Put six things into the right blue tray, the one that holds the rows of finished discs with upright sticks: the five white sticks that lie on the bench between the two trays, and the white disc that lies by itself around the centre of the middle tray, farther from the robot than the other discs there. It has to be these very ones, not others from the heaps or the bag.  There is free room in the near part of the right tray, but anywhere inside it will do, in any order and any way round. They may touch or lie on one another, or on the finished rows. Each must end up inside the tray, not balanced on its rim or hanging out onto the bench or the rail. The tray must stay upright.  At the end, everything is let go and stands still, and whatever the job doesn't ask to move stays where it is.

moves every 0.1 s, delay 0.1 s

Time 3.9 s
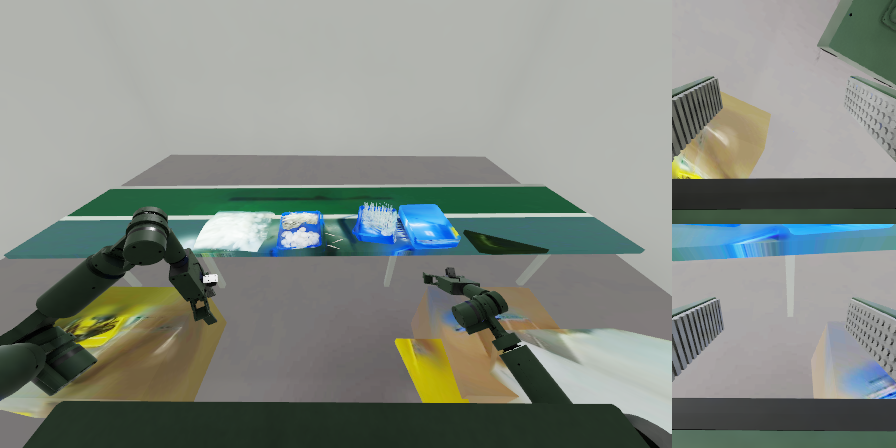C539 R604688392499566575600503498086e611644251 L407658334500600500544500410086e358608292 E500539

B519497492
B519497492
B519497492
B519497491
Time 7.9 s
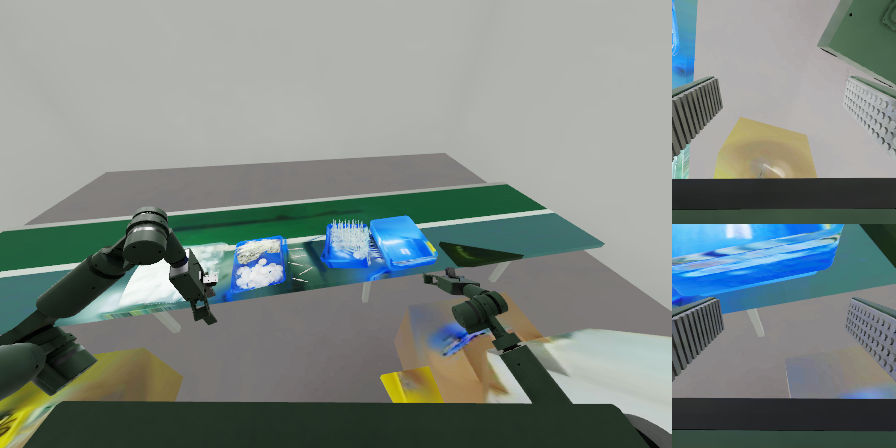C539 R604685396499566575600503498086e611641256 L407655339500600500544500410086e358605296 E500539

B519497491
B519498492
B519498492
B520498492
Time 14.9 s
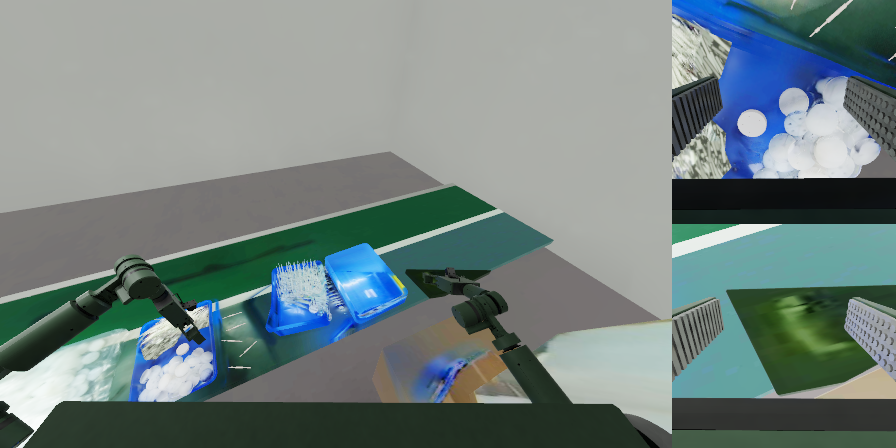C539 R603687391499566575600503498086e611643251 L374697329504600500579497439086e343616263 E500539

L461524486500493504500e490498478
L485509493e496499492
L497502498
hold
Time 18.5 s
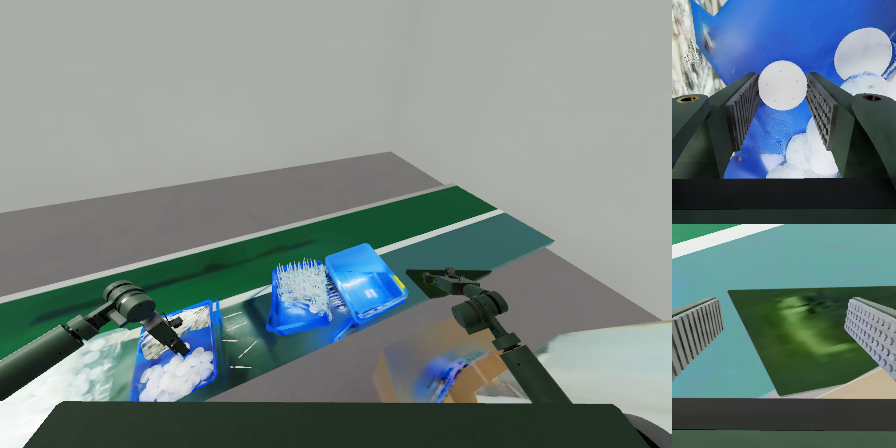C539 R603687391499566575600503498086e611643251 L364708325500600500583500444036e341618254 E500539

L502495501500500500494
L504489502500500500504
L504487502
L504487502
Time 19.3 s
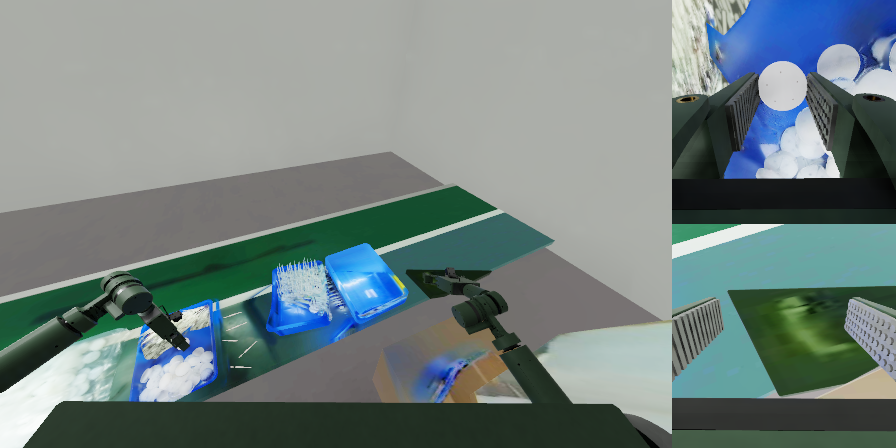C539 R603687391499566575600503498086e611643251 L368699327500600500583500444036e340616257 E500539

hold
hold
hold
L507500503500501499500e504503504
L528501511500504497500e515510514
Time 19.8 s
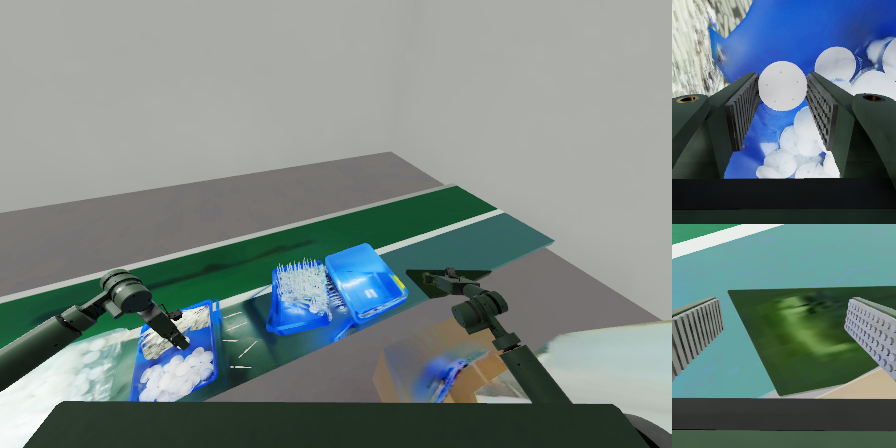C539 R603687391499566575600503498086e611643251 L369699327501600500583500444036e343618260 E500539

L554500522501509495500e529516527
L574493532502513494500e542518537
L587483537503516495500e551514545
L591474537505518496500e554506546
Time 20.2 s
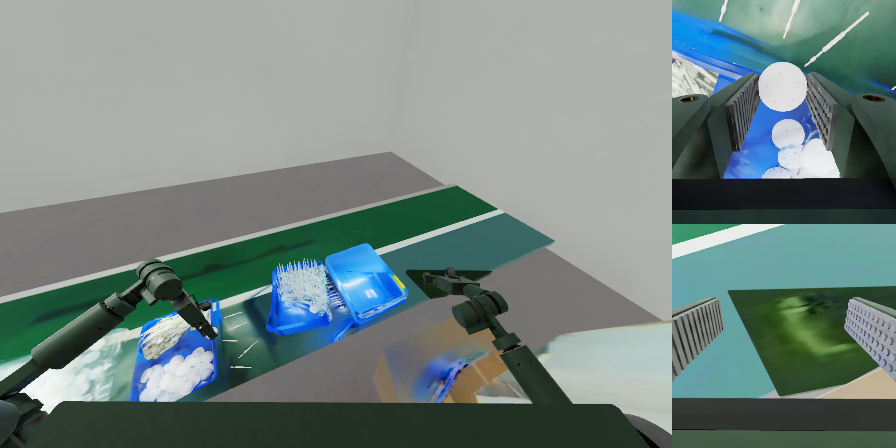C539 R603687391499566575600503498086e611643251 L399696339508600501570495429036e358622272 E500539

L583469534506517497500e551499541
L566470526506514499500e542494533
L540479515504509500500e526495520
L514492505501504500500e510498507
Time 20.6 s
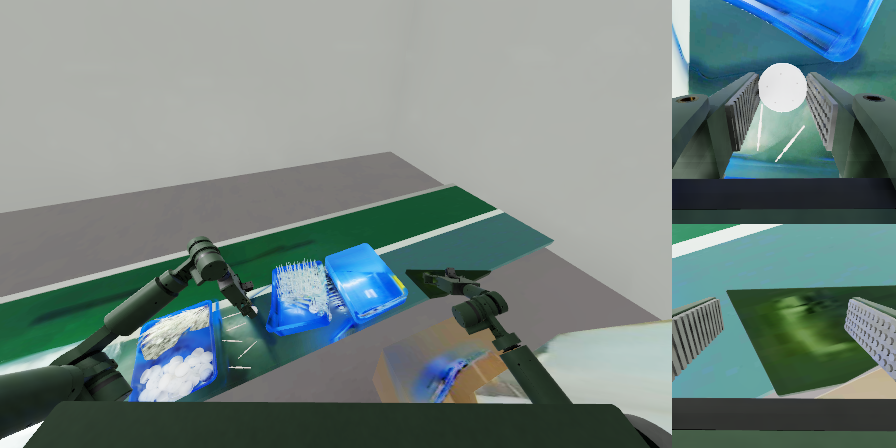C539 R604687391499566575600503498086e611643251 L427684350511599507554500416036e375623286 E500539

L502499501
hold
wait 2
L505502503e503501501
L516510508500502498500e511501504
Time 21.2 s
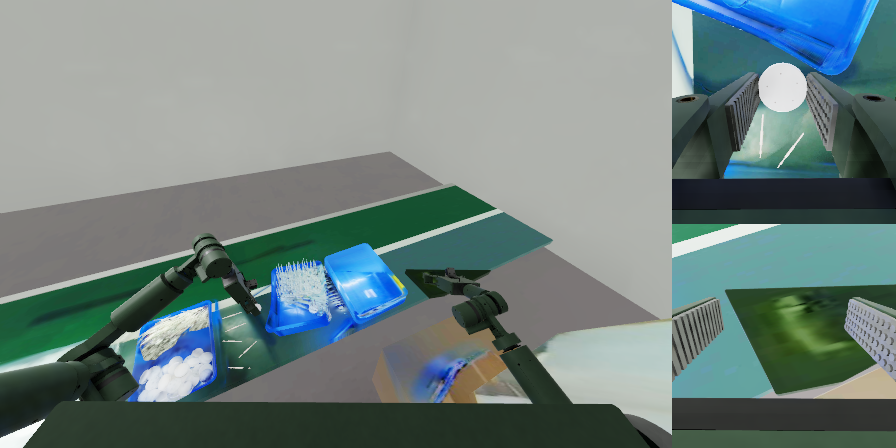C539 R603687391499566575600503498086e611643251 L428685351511599507553500415036e379622288 E500539

L530519514500505496500e520500507
L540525518500507497500e529498510
L545528519501508497500e535496512
L547529518501509497500e536495511
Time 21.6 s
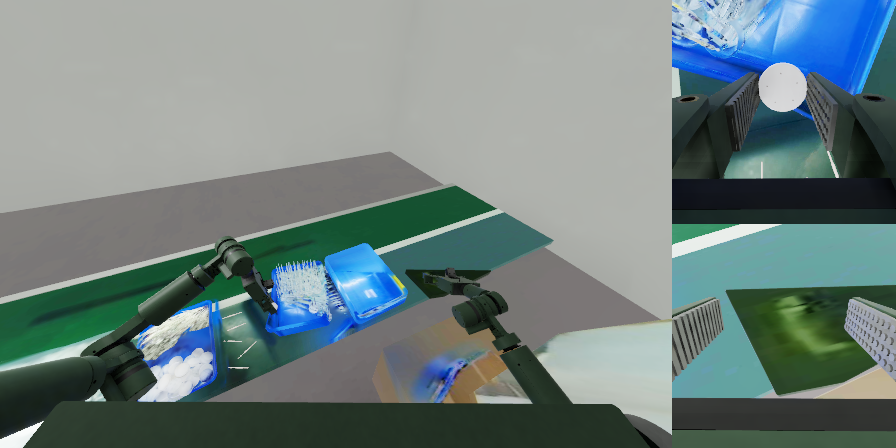C539 R603687391499566575600503498086e611643251 L445695359517598506544498410036e389621292 E500539

L544527514501509498500e536492511
L538522511502508499500e531492508
L528517507502507500500e525493506
L517510503501504500500e515496503
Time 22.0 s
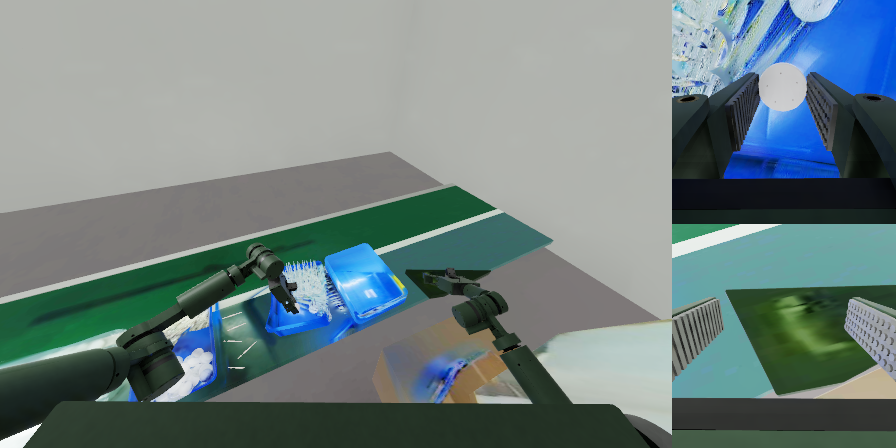C539 R603687391499566575600503498086e611643251 L461706364520598506532500405036e401619295 E500539

L506503501e505498501
hold
hold
hold
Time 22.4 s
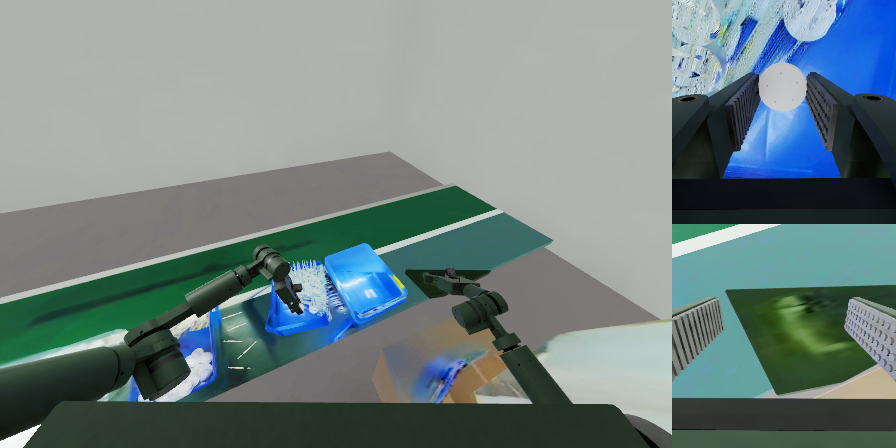C539 R603687391499566575600503498086e611643251 L463707364520598506531500405036e404618296 E500539

hold
L500499500500500500514
L500499500500500500509
L500493500500500500507
L500488500
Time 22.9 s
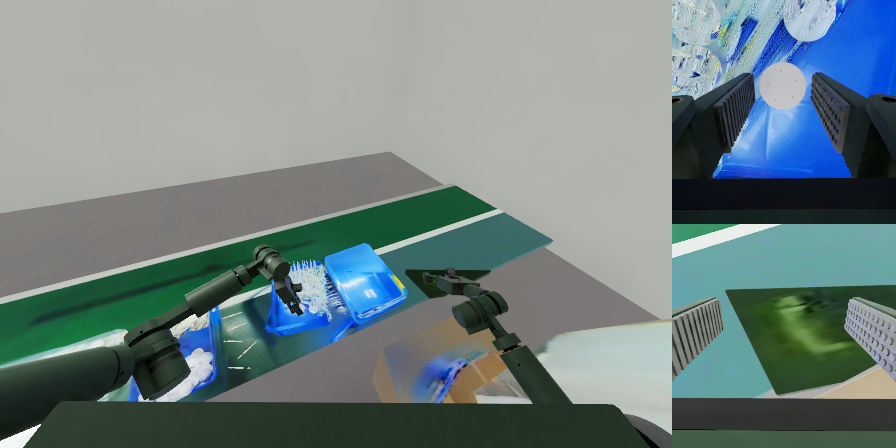C539 R603687391499566575600503498086e611643251 L463705364520598506531500405044e404618296 E500539

L500492500
L500498500
hold
hold
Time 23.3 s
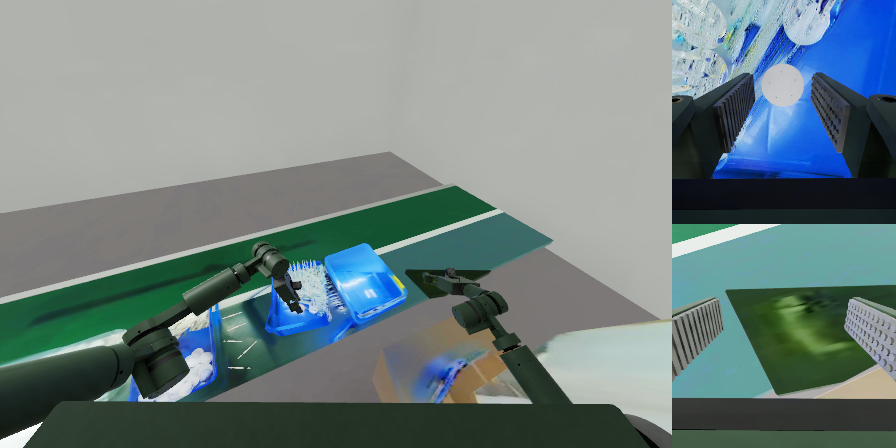C539 R603687391499566575600503498086e611643251 L463703364520598506531500405044e402618296 E500539

hold
L496498499e496500500
L486493497500501501500e485502499
L474488492501503502500e473502498
L466485485501504503500e462502496
L461484477499506504500e458500495
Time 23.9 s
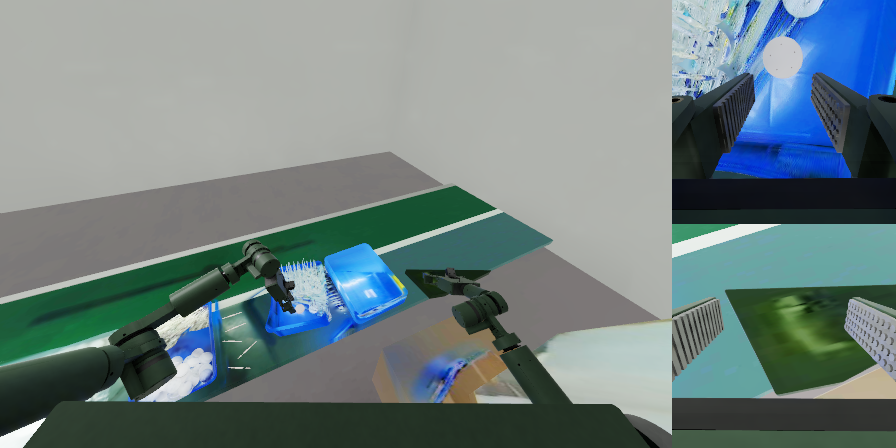C539 R603687391499566575600503498086e611643251 L453698360517598506527501404044e392618295 E500539

L461484471498507504500e458498494
L464486469499507504500e461497492
L471489473499506504500e469496493
L482494482499503502500e482497496
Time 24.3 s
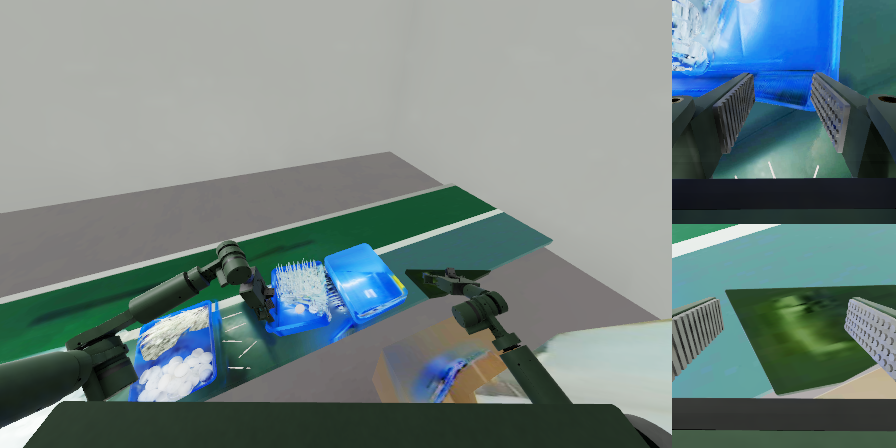C539 R603687391499566575600503498086e611643251 L438692347512599502517500401044e377618293 E500539

L493498494e493499498
hold
hold
hold
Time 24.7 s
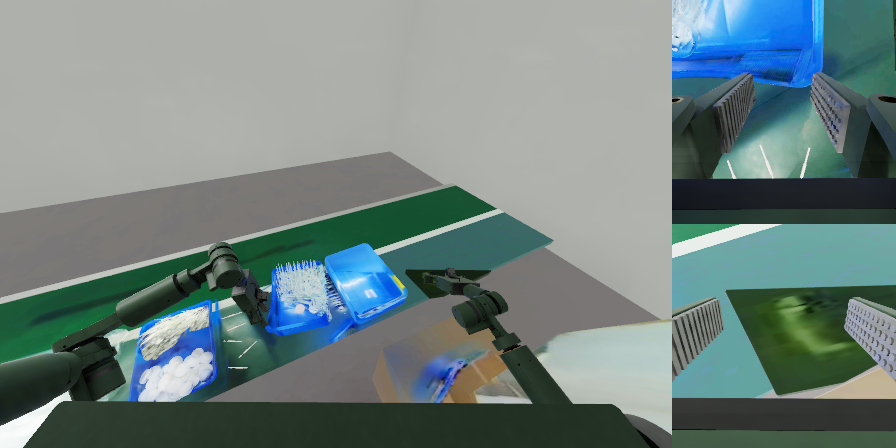C539 R603687391499566575600503498086e611643251 L436691345512599502516500401044e371617290 E500539

hold
L494505493500502502500e495501497
L478518474501505506500e478503487
L465529449502508508500e460503474
L463532429500511507500e454501468
L470526426497510505500e460497471
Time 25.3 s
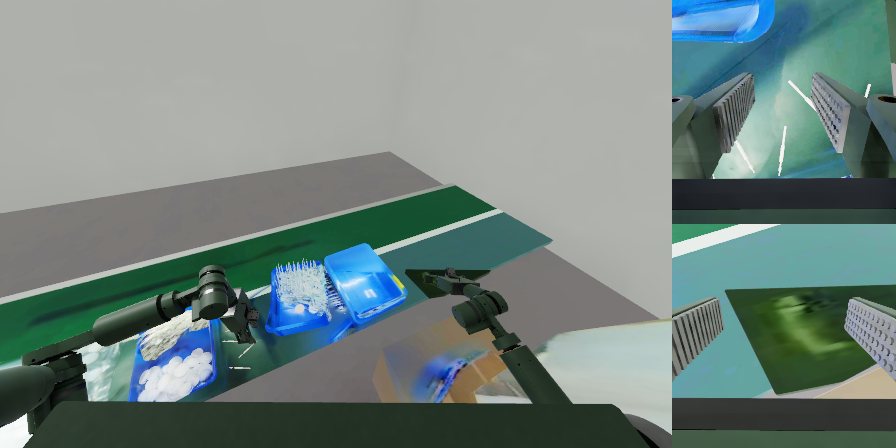C539 R603687391499566575600503498086e611643251 L424701325502600503504503400044e361618284 E500539

L481514447496506503500e475496481
L493505479498503501500e491498492
L499501496
hold
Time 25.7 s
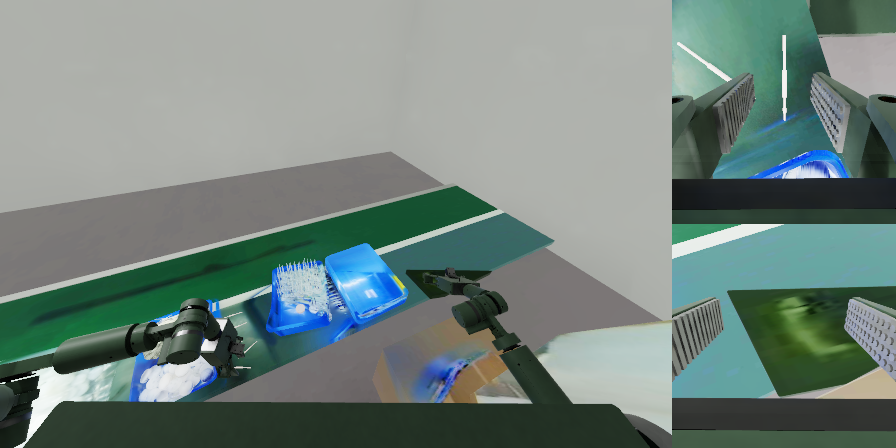C539 R603687391499566575600503498086e611643251 L419705312500600500498500400044e353617278 E500539

hold
hold
L500501500500500500471
L500502500500500500471
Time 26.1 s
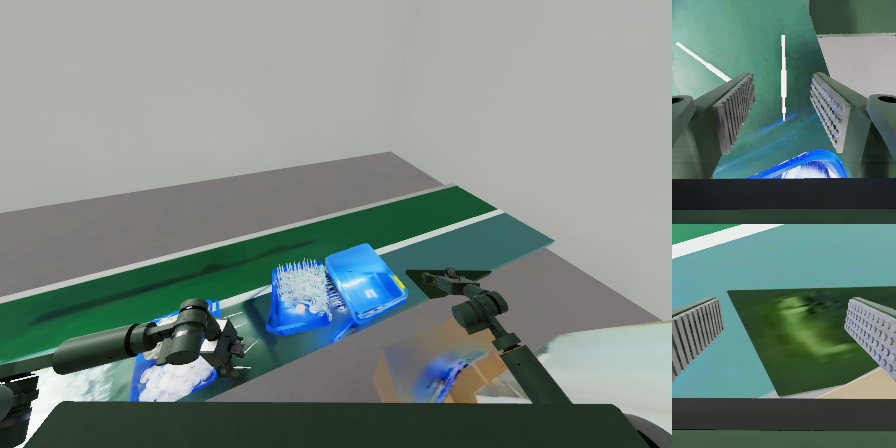C539 R603687391499566575600503498086e611643251 L419705312500600500498500400035e353618277 E500539

L500503500500500500481e506515488
L500503499e509520484
L502504497500500499506
L501503499
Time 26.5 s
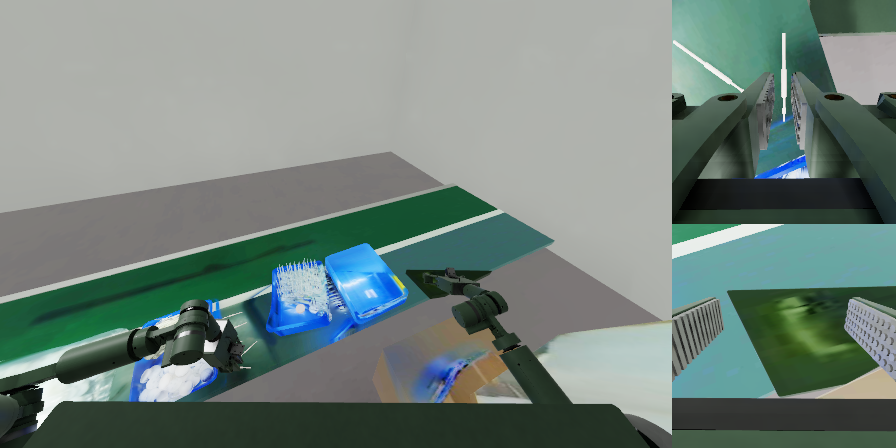C539 R603687391499566575600503498086e611643251 L419706312500600500498500400014e356623273 E500539

L500502499e510514488
L500502499e513519485
L503503498
L501502500
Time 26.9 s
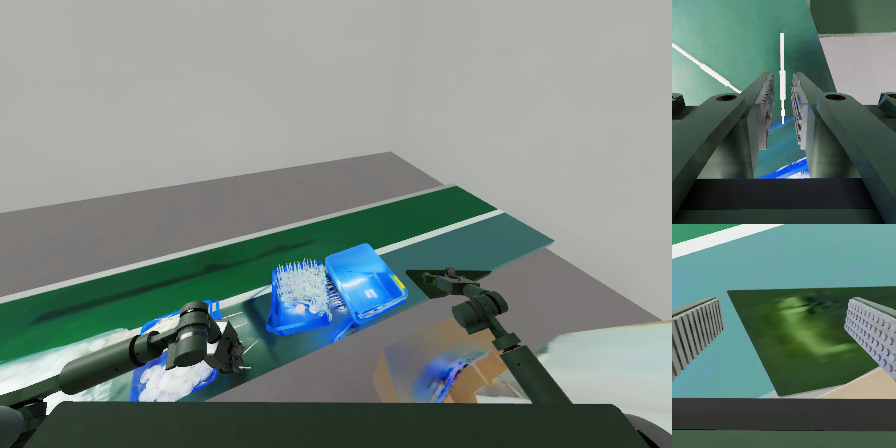C539 R603687391499566575600503498086e611643251 L419707312500600500498500400014e358627268 E500539

L500502500e510511490
L500502500e513514488
L502503498
L501503499
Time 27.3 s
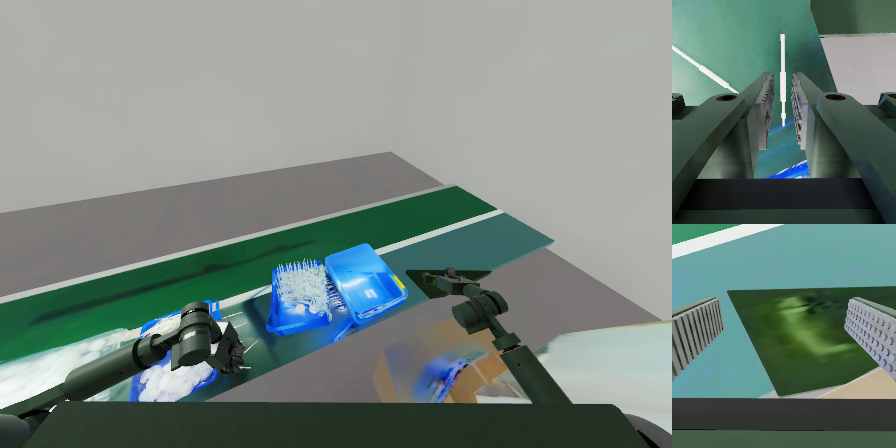C539 R603687391499566575600503498086e611643251 L419708312500600500498500400014e361630265 E500539

L500502500
L500502500e508508493
Le510509492
hold
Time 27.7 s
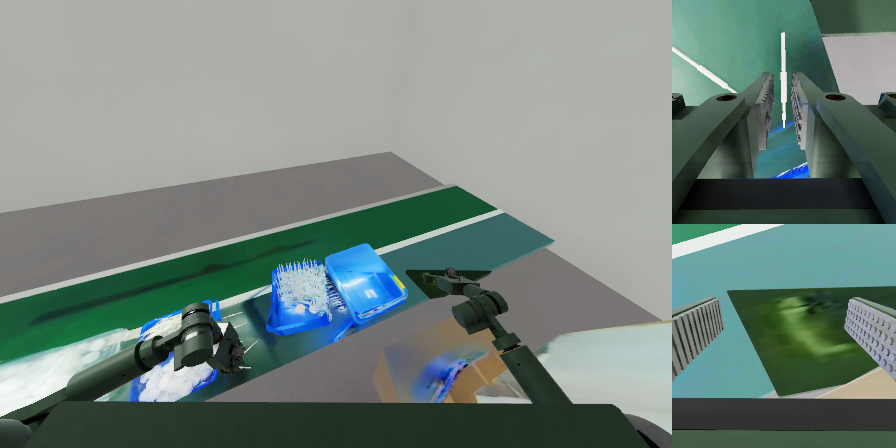C539 R603687391499566575600503498086e611643251 L419709312500600501498501400014e362632264 E500539

hold
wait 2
L501500499499499500495
L501500499499499500495
L501501500500500500495
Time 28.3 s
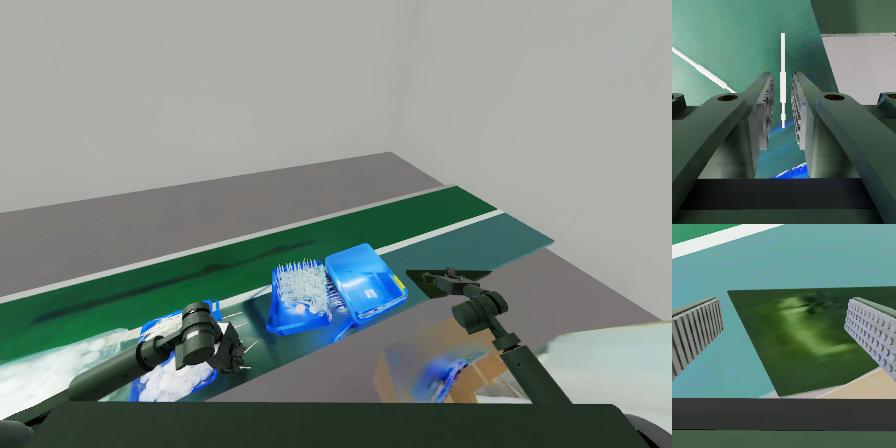C539 R603687391499566575600503498086e611643251 L419709311500600499498499400009e363632263 E500539

L500501501501500500495
L500500500500500500495
hold
L500499499
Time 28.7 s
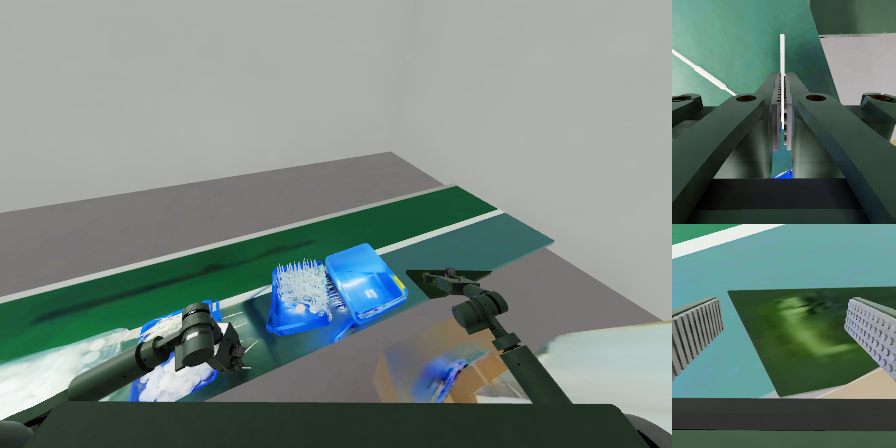C539 R603687391499566575600503498086e611643251 L419709311500600500498500400002e363632263 E500539

hold
hold
L501495503
L502490507
L503488508
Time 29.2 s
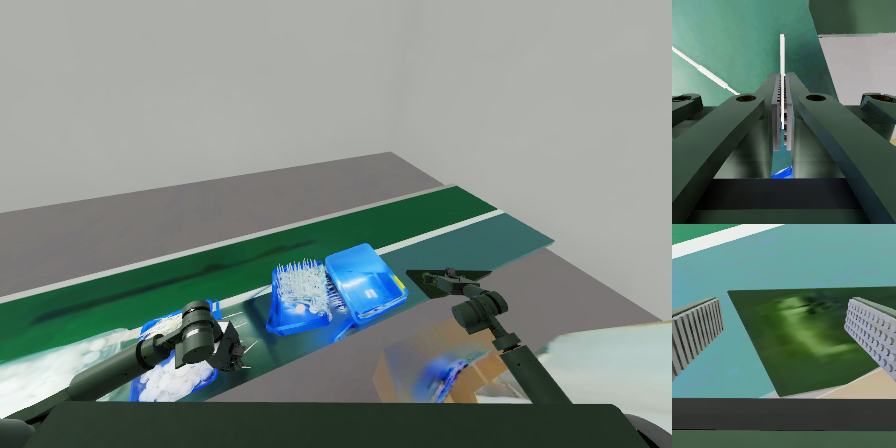C539 R603687391499566575600503498086e611643251 L420707312500600499498499400002e364632265 E500539

L503488507
L503492506e507503502
L501497503e506504498
hold
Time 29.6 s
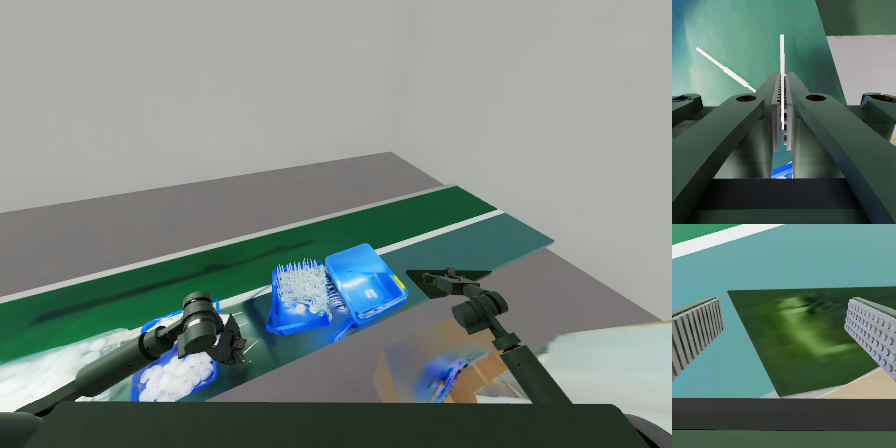C539 R603687391499566575600503498086e611643251 L420703315500600500499500400002e366632267 E500539

hold
hold
L504497509501499498500e501498505
L515488531501497494500e503491519
L526474554501495488500e506483535
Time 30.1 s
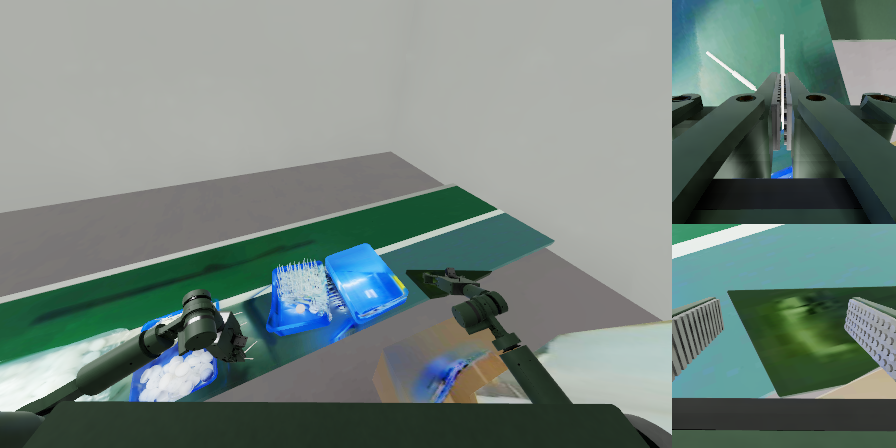C539 R603687391499566575600503498086e611643251 L423701320505600500501500400001e367630271 E500539

L533462567503493484500e506477539
L532458561503493485500e506477534
L521468540502496490500e505484522
L508486516501498496500e501494508
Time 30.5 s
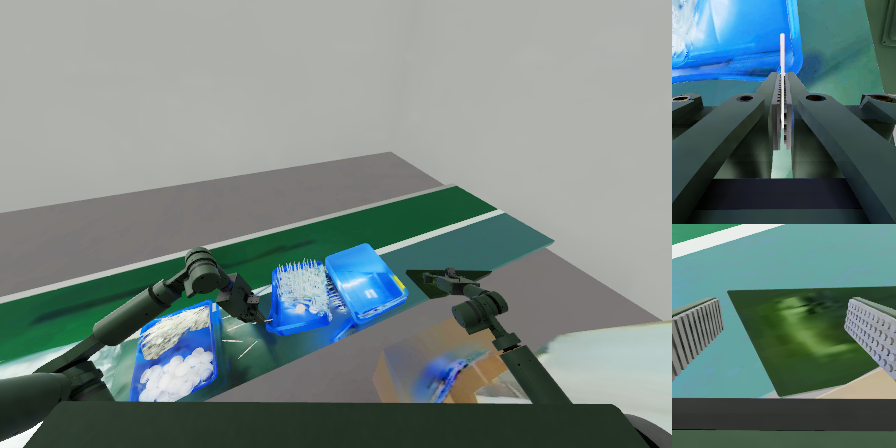C539 R604687391499566575600503498086e611643251 L436686344525597504510502400001e369623283 E500539

L501498503
hold
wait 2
L507505502501500498500e502502499
L523519507501498495500e508507496
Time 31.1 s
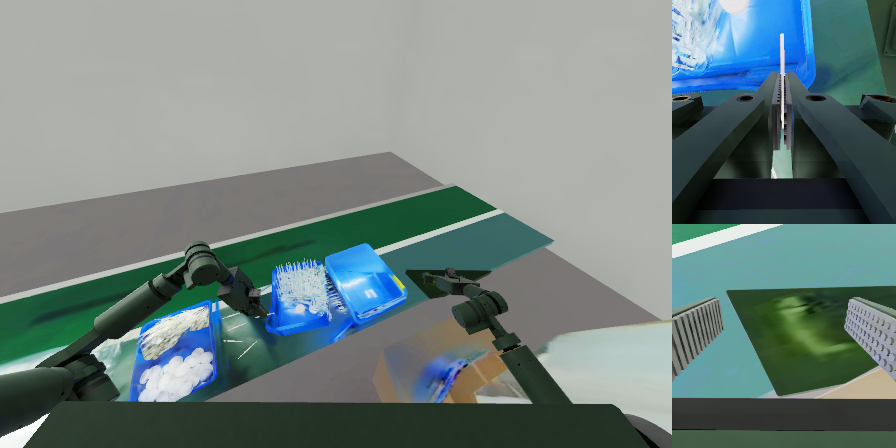C539 R603687391499566575600503498086e611643251 L438686346527596506511503401001e371623284 E500539

L538534511501496492500e515512494
L543539511502495490500e517514492
L537535507502496492500e515513491
L523523503501498495500e511508495
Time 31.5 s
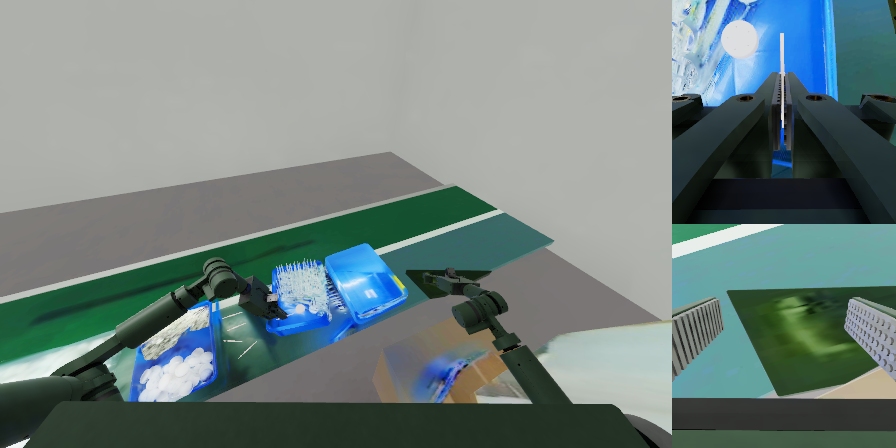C539 R603687391499566575600503498086e611643251 L455701351539591511518504402001e375627282 E500539

L509509500e504503498
L501502499
hold
hold
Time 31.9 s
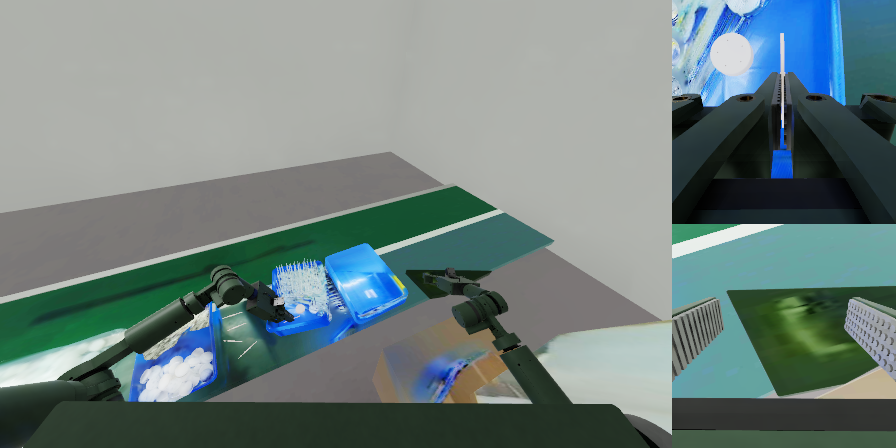C539 R603687391499566575600503498086e611643251 L457704351541591511518504402001e377628280 E500539

hold
L500499500500500500515
L500498500500500500515
L500493500500500500512
L500488500
L500492501
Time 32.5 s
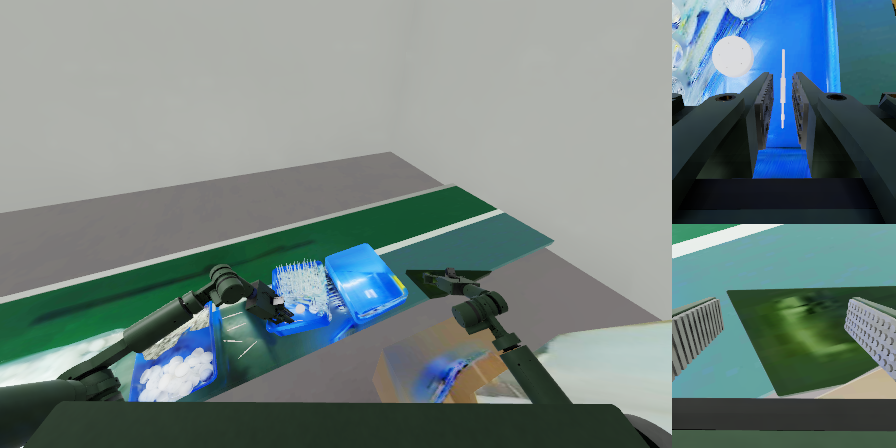C539 R603687391499566575600503498086e611643251 L457701351541591511518504402014e377628281 E500539

L500498501
hold
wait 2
L497498500499499501500e499498502
L490496498498495503500e493495504
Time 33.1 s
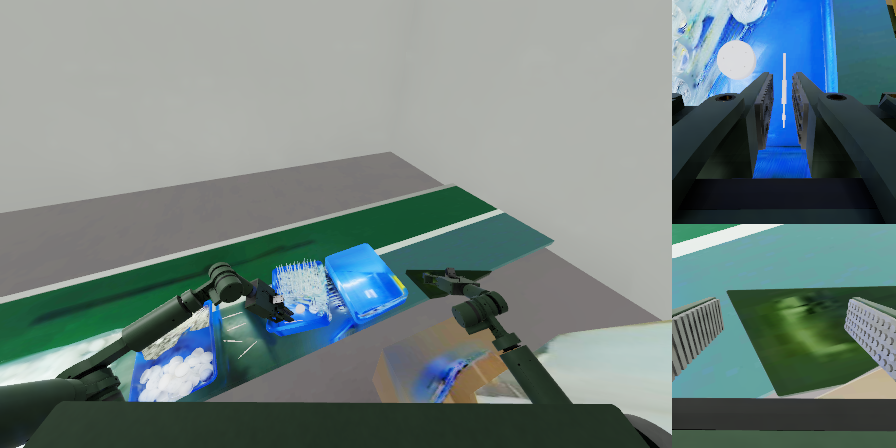C539 R603687391499566575600503498086e611643251 L457700351540591511519503402014e375627282 E500539

L480493497497492505500e486490505
L471490495496489507500e481486507
L466488493496486508500e478483508
L463488492496486509500e477481508
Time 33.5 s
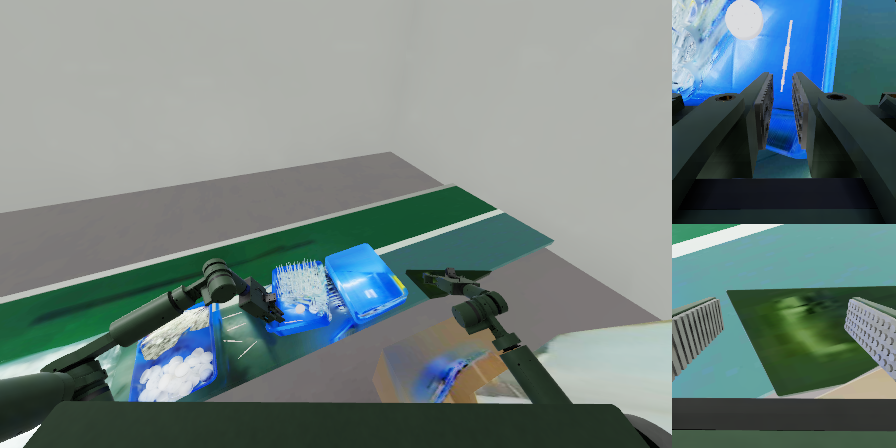C539 R603687391499566575600503498086e611643251 L445696348529595511536500407014e369622284 E500539

L463489492496486509500e479481507
L466490492497487508500e481483505
L473491493499490506500e485486503
L484495496500494503500e490492501
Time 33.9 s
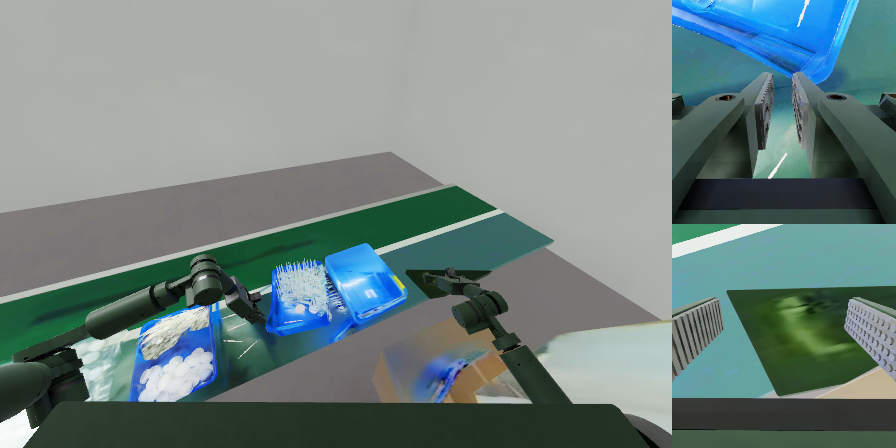C539 R603687391499566575600503498086e611643251 L430692344515598511554501416014e362615286 E500539

L494499499e497497501
hold
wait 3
L499503496499498501500e501499501
L495511486496494503500e500499501
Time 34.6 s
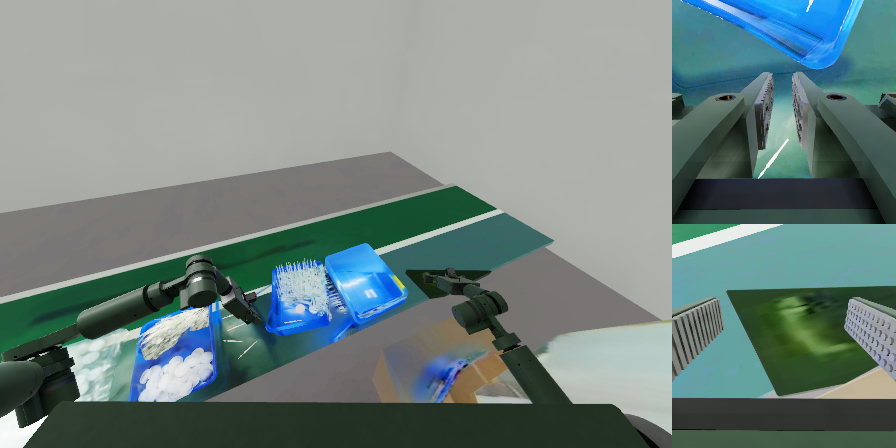C539 R603687391499566575600503498086e611643251 L429692343514598511557501418014e359614286 E500539

L491520475494489505500e498499500
L488525468493486506500e497499499
L486525466493486506500e496500498
L487521471495488506500e497500498
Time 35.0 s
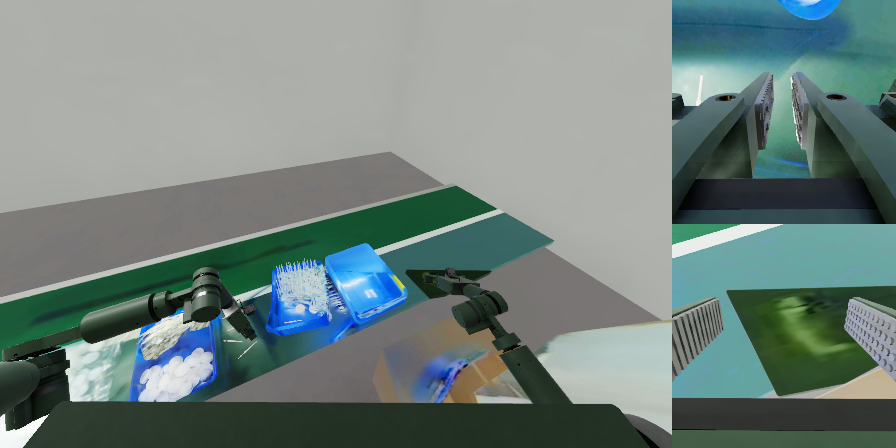C539 R603687391499566575600503498086e611643251 L424702330504600502572499431014e359613286 E500539

L491513482497493504500e498500499
L497505493e499500499
hold
hold
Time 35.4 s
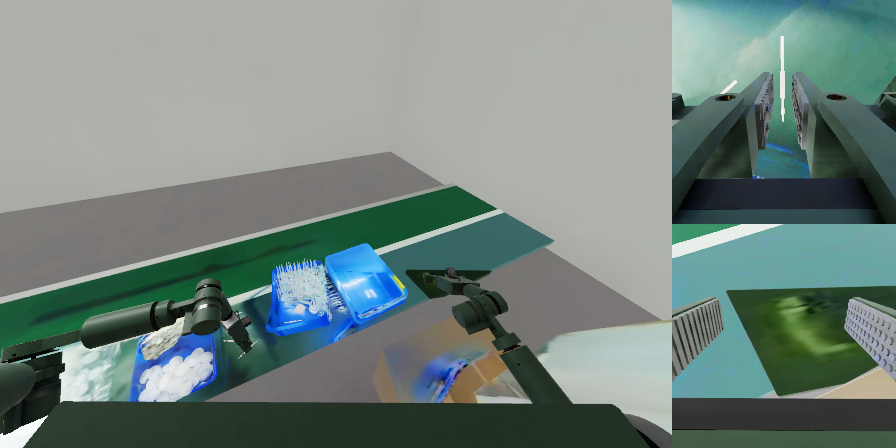C539 R603687391499566575600503498086e611643251 L422705325500600500576500436014e358613286 E500539

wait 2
L500504500e500501499
L499511500e501504497
L499512500e501504497
L500506499e501502499
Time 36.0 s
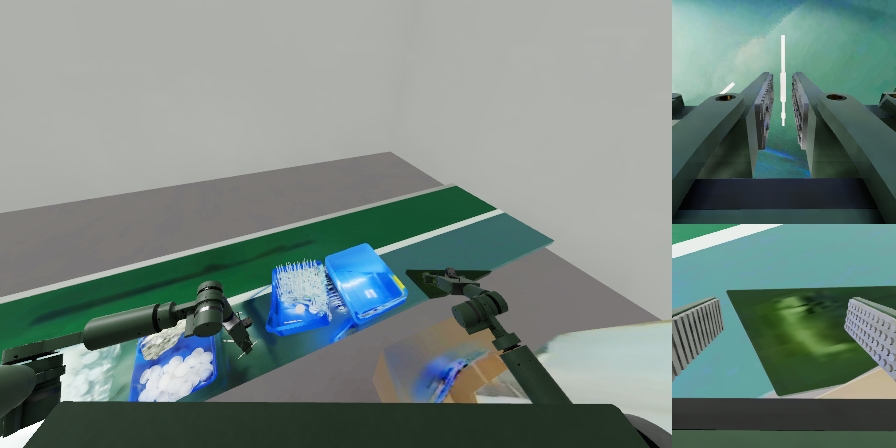C539 R603687391499566575600503498086e611643251 L421709326500600500577500436014e359614285 E500539

hold
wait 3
L500500500500500500495
L500500500500500500495
L500500499500500500495
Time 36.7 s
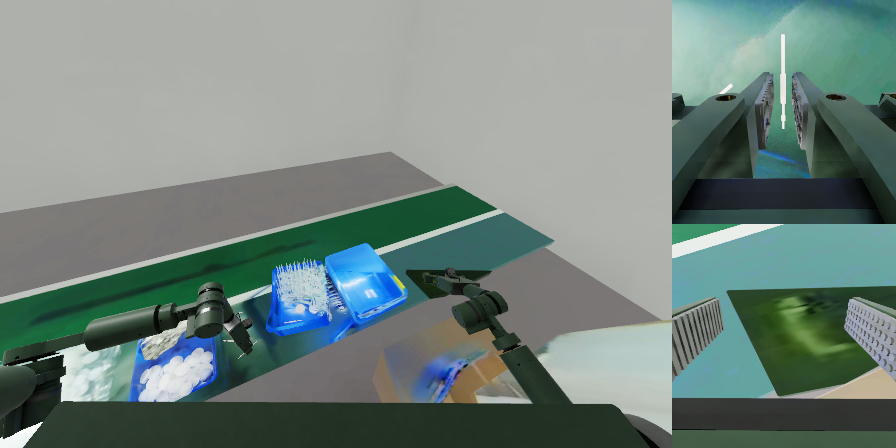C539 R603687391499566575600503498086e611643251 L422709325500600500577500436011e359615285 E500539

L500500500500500500495
L500500500500500500495
L499500500500500500495
hold
